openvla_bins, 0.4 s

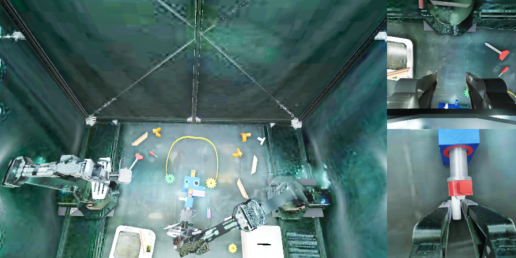R -37 444 1137, 6 -14 99, 99 13 -5, 9. L -334 217 951, 6 43 90, -1 -90 44, 40. Camera 1231, 2 -44 -90

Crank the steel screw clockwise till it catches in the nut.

115 121 119 128 128 128 0 128 128 128 128 128 128 198
